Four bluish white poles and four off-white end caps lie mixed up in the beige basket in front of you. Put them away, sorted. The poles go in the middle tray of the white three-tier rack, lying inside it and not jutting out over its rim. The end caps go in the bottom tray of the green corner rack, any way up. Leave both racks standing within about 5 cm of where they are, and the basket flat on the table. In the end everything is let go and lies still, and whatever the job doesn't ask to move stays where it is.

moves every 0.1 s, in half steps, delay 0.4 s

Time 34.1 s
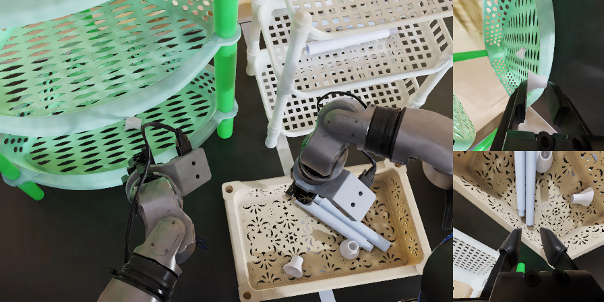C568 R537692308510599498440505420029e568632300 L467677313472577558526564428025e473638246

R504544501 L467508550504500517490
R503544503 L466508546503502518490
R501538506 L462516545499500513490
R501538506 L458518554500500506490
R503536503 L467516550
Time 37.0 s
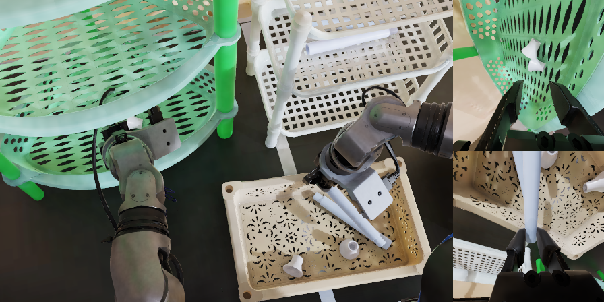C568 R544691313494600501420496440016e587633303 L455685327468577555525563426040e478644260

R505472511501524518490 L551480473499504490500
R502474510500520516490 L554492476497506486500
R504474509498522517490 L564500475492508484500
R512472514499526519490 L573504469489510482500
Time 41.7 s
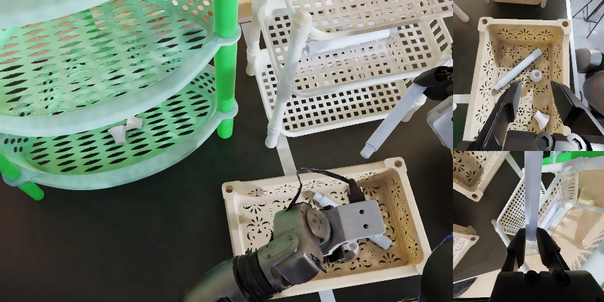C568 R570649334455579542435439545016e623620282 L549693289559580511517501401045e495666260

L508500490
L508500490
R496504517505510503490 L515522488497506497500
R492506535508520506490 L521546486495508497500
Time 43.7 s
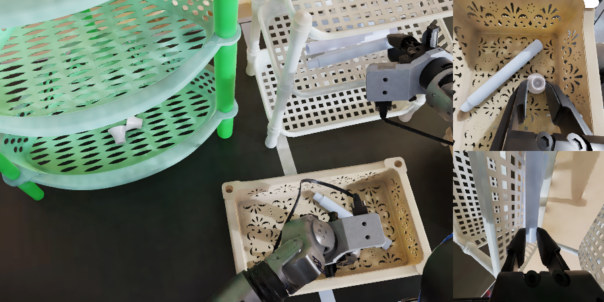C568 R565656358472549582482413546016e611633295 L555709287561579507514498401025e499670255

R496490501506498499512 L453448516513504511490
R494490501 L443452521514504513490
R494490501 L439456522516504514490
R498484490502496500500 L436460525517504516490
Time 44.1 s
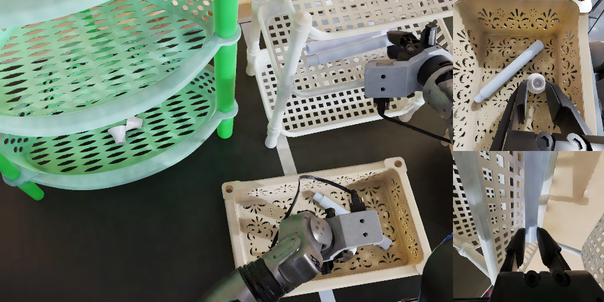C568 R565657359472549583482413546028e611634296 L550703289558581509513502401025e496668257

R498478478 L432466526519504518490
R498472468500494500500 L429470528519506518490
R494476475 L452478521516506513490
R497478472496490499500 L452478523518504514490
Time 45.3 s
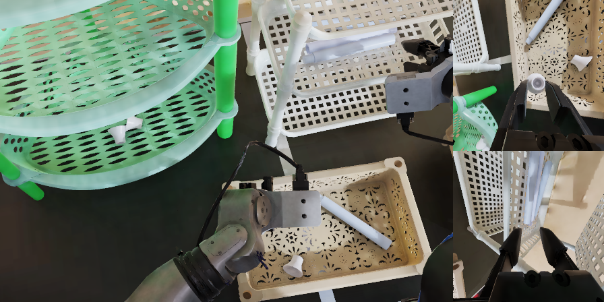C568 R568653349468557575475418551029e618628290 L519690301534590529502530405025e478650254

R491532447485506514500e507522494 L423470530523502525490
R491530455484510519500e503528497 L425468529523500525490
R488528462485510520500 L421466528523500527490
R487526466484510519500 L424466528521500528490
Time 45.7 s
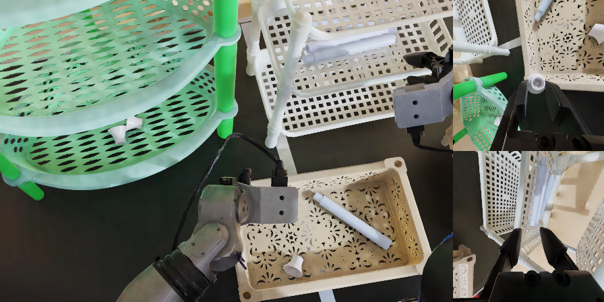C568 R567654341464564568474423558029e620627288 L505686305520590539496540409025e475644250

R490532468482512519500 L423466528521502528490
R487538466481512521500 L421466528523502527490
R491532473482510519500 L430470524520500524490
R491532471481512521500 L434470523519500524490
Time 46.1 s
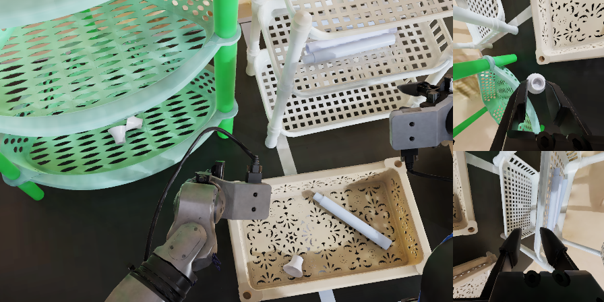C568 R567661333462567563486428568029e621632287 L492681309507587549488549414025e473639246

R490536469479514524500 L434470523519500524490
R488544462473518525500 L446478516513498517490
R489538464473518525500 L471484509509498510490
R490534461473518525500 L487488505505498505490
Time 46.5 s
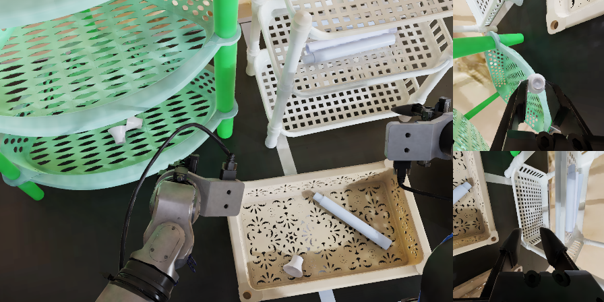C568 R565668328458571557500437578029e620639286 L482677313497582558479556420025e472635244

R494534460473518525500 L489490505
R494530458473520525500 L491488504
R495530458473520525500 L491490504
R495528456473520525500e502536460 L491490504
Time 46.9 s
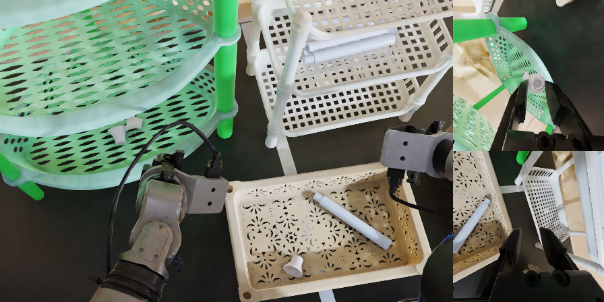C568 R564677321453574549519454587029e619648283 L476676314492579561476558422025e472633243

R496528453473518523500e506530457 L491490504
R491528449470516526500 L491490504
R490526451471518526500 L490490502
R492516467482512517500 L492490502
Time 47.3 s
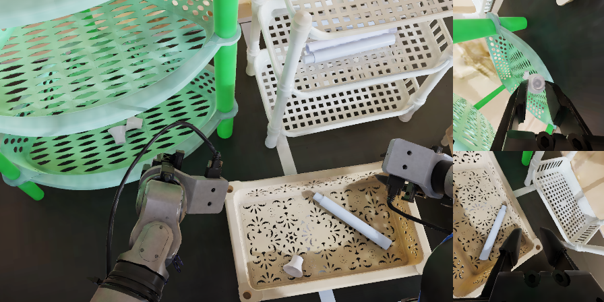C568 R564683315449574543537474589029e618657277 L476675314492579561475558422025e472633243

R491512471486508512500 L492492502
R490514469486506510500e508500482 L495492503
R489518466484506510500e511498479 L495492503
R488512470488502509500 L495494503
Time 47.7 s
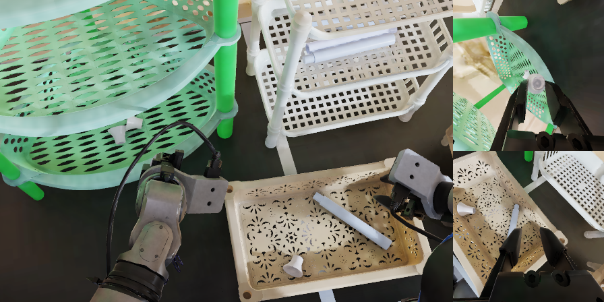C568 R563688308443573537551496586029e619662269 L476675314491578562475558423025e472633243

R485512475490502509500 L495492503
R484512477491500506500 L495492503
R484514477491500506500e502498493 L494494501
R483514475491500504500e507496494 L495492503
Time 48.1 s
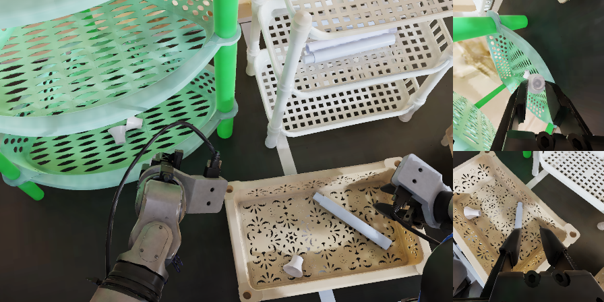C568 R563691305442573536556504583029e619663266 L476675314491578562475558423025e472633243

R483514473489500507500 L495492503
R484510477491498506500 L495492503
R487506481495498503500 L494494501
R490502484 L494494501
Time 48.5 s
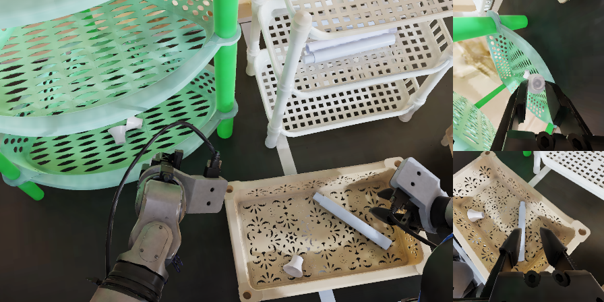C568 R563693303441573535558508581029e619664265 L476675314491578562475558423025e472633243

R492502484 L495494503
R492500484498494500500 L494494501
R492500485498494500500 L494494501
R492500485498494500500 L494494501
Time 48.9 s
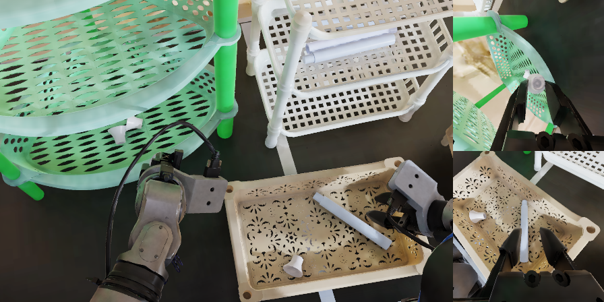C568 R562694302441573534560512579029e619663264 L476675314491578562475558423025e472633243

R492500485500494502500 L496496501
R493500487 L496496501
R491500488 L496496501
R490500486 L496496501
R490500486 L496496501
R490498486 L496496501
R492500485
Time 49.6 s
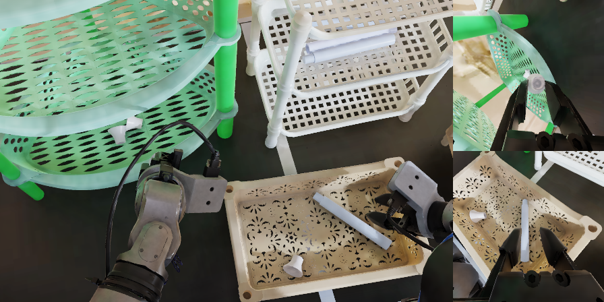C568 R562694302440573534560512579029e620663264 L476675314491578562475559423025e472633243

R492500485498494500500
R492500485
R490500486
R492500485
R492500485
R492500485
R492500485
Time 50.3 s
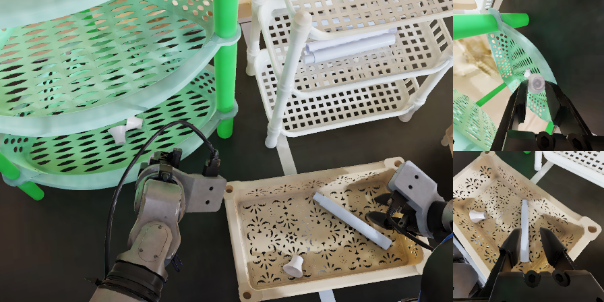C568 R562694302440573534560512579029e619664264 L475674315490578562475559423025e472633243

R481520482500494494500 L486508526507502502490
R472540480501494487500 L472514553514502507490
R478536485501496489500 L474516546510502508490
R487538491500498492500 L473520546504500509490
R488536495 L473518556503500505490
R484530496 L476518553
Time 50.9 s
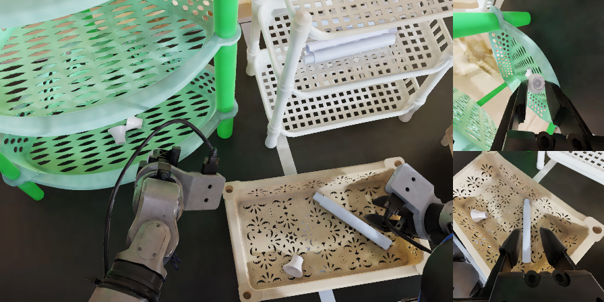C568 R559696301441573533558511581029e618664264 L474674319491574566475563426025e472635245

R483530496 L477532547494500501490
R481534499 L484540550491500498490
R484530502 L492550550489502497490
R486524502 L490552535487500497490
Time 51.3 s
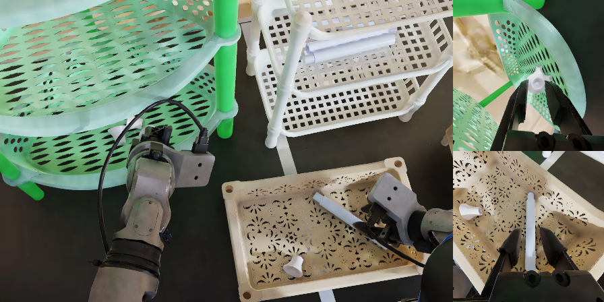C568 R557702300444576533559508581029e616667264 L469677329488571569474565429025e475640253

R489512499502496500470 L497546521487500499490
R491504496502496500470 L502538516491502498490
R493500496500498500484 L503526512494502500490
R493498498500498502484 L505518511
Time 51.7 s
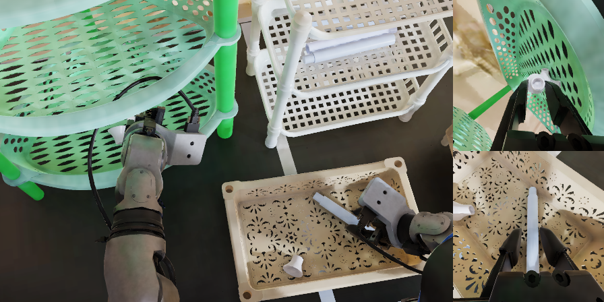C568 R556707300444576533559508580029e615667264 L467683337490574566475562426025e479643262

R495498495500498502484 L506508507
R495498497 L508502506
R498484499502496501490 L510498506500504502516
R500470500504496501490 L510498506499504502516
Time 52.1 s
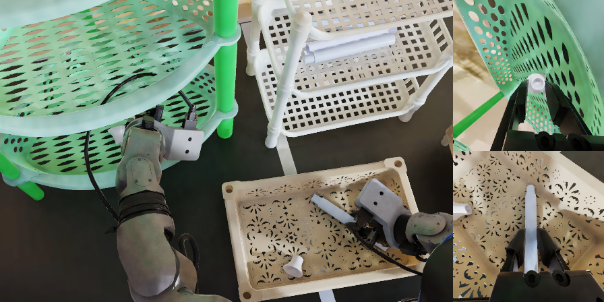C568 R555708300444576533558508581016e614668265 L466689339490577563477560423025e483644268

R499454504508494500490 L512496507500504502514
R497448505508492500490 L510498506
R500448508512490499490 L512488497
R502450510512488497490 L513482486
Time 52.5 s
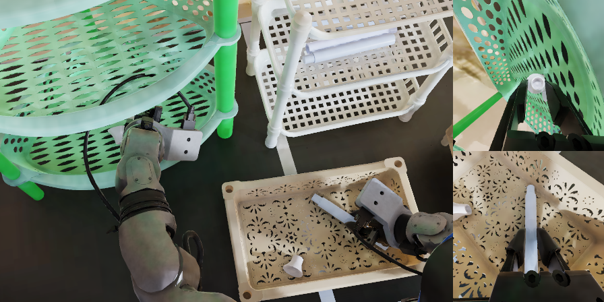C568 R556706301444576533558507581016e615667265 L466689339490577563477560423038e484644269

R501450512516486498490 L520466472
R500450515518486497490e515470533 L528452466
R502446522523482494490e520460538 L534440456
R499438529530478495490 L538436453503504495500
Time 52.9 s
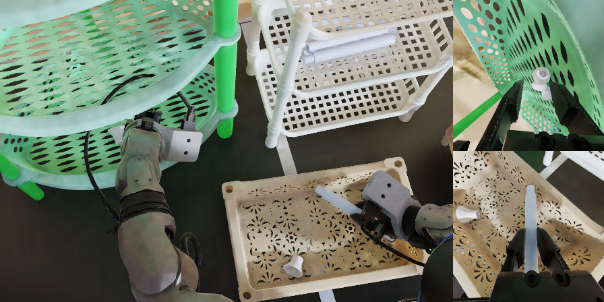C568 R556698303443574535554501584016e616665268 L465689337488578562476558422040e482644266

R495436530532476494490 L545440449500506494500
R496438534535476493490 L550446446496506491500
R496458526526484496490 L543464464498506492500
R498462523523484494490 L554482468490506486500
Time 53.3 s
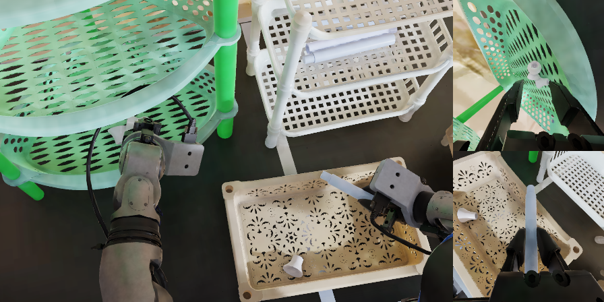C568 R557688308443571541546487588016e618660274 L467681328488578561476558422040e476641256

R496456526525484494490 L564500461481508480500
R499456529527486493490 L558502460479508483500
R497452530527484493490 L562510459477510481500
R496444534531482490490e509448518 L567518456472510478500e502514500
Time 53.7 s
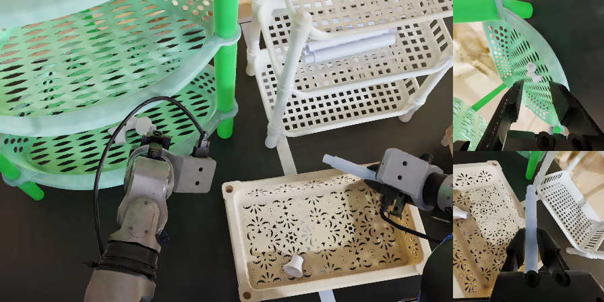C568 R557681312440567544535473590016e621652279 L474675320493580559476556421040e473636249

R498450532527486491490 L557516463477508481500e502514501
R498452532527488491490 L559516464476508479500
R499444535529486491490 L564516461474510480500
R501448535527490491490 L556516467477510481500
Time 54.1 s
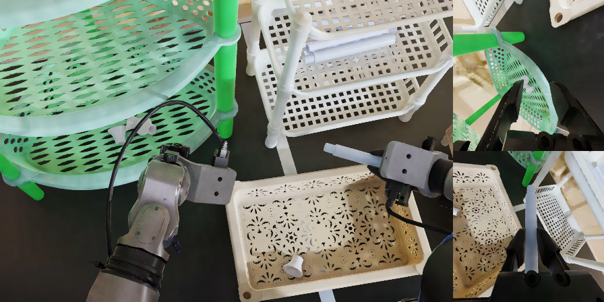C568 R557672318439563549524456587016e622646281 L484677313505588547478547414040e473636248

R498446533527488491490 L559518464475510482500
R497440536528488489490 L565522457472510478500
R501444535527490491490 L559518462477510481500
R500452533521494493490 L559518458474510480500
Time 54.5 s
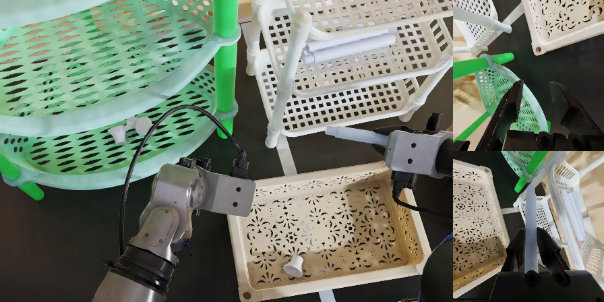C568 R557663323438559553514442581016e623638284 L493680307516593534479537410040e473638248

R501450535519494493490 L564520453470510479500
R500452533517496494490 L559518458475510482500
R504474524512498497490 L559518456473510482500
R503488514506500499490 L566518450472512480500
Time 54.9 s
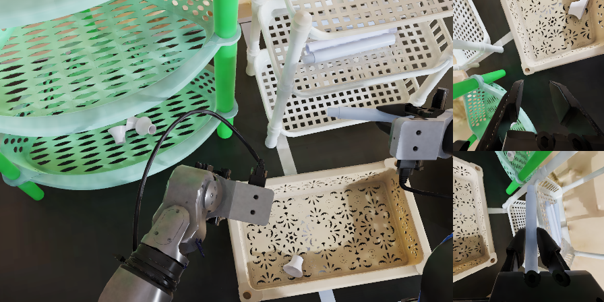C568 R556656327437556555505433574016e622633285 L501683301527594521479527406040e474641250

R503490512 L561516456475510482500e506508515
R504490509 L553516458477510483500e505504513
R502490510506504500490 L550520460478508485500
R502488510506502500490 L550520460478508485500
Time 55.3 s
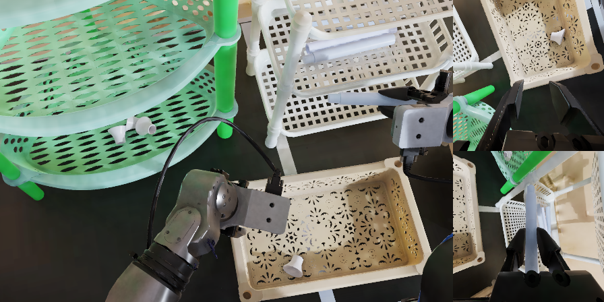C568 R556651330437554556500428570016e622631286 L511686294538592505477515404040e475643251

R502490510504504501490 L541516467482508488500
R502488510 L530514474487508491500
R502488508 L527516477490506492500
R502490508 L524514480490506494500
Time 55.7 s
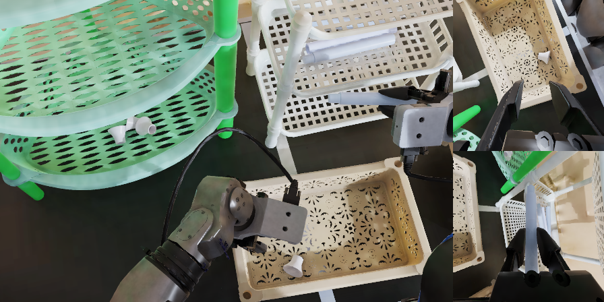C568 R556651330437554556501429570016e622631286 L519689288546588493474506404040e476645253

R502490508 L520514482492504494500e502500508
R502488508 L519514485493504496500e502498508
R502488508 L518512483492504494500
R502488508 L520512482492506494500
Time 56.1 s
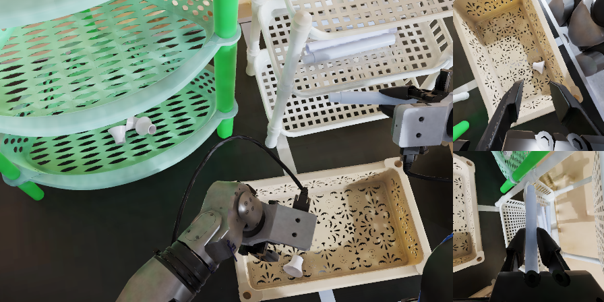C568 R556651330438554556501429570016e622631286 L523691285549586487472502404040e477647254

R500488508 L517508485493506496500
R500488508 L514504488495504497500
R502488508e501488498 L510502491
R502492508e501490498 L508500492
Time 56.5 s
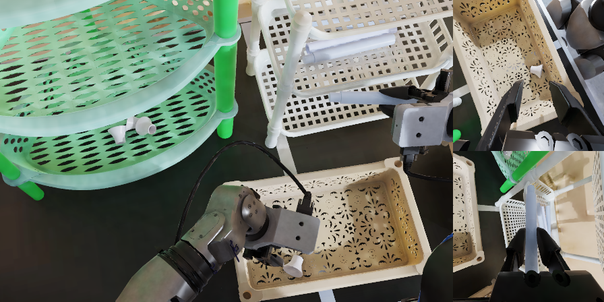C568 R556651330438554556501429570016e622631286 L525693284551585485472500404040e477647254

R501492506 L508500492
R500492506 L510500491497506497500
R500490508 L508500492497504497500
R500490508 L508500492
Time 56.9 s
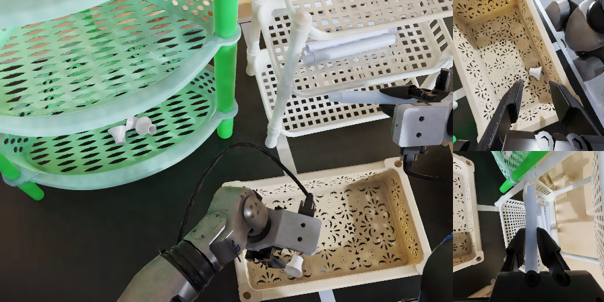C568 R556651330438554557500428569016e622631286 L525694284551584484472498404040e478648255

R500490508 L508500492
R500488508 L508500492
R500488508 L508500492
R500488508 L506500492
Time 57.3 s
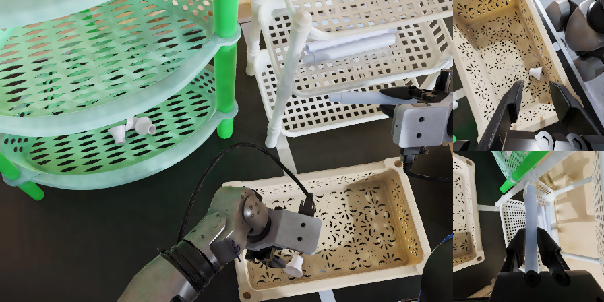C568 R556651330438555556500428570016e622630286 L525694284551584484472499404040e478648255

R500490508 L506500492
R500490508 L506500492
R502492508 L506500492
R501492506 L506500492
R501492506 L507500494
R501492506 L505500495
R501492506 L505500495
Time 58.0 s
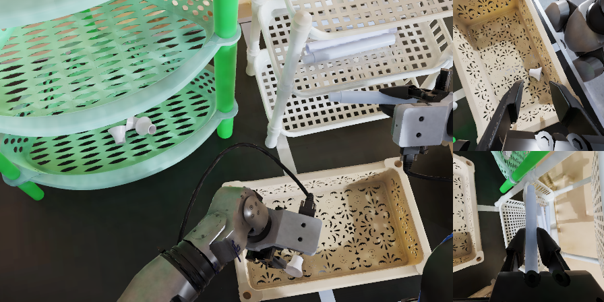C568 R556651330438554557501428570016e622630286 L526694283552584483472498404040e478648255

R501492506 L505500497
R501492506 L505500495
R501494506 L505500495
R501494504 L505500497
R500496502 L505500497
R500496502 L505500495
L503500497
L503500497
R495502522504492499490 L513524493494506501506
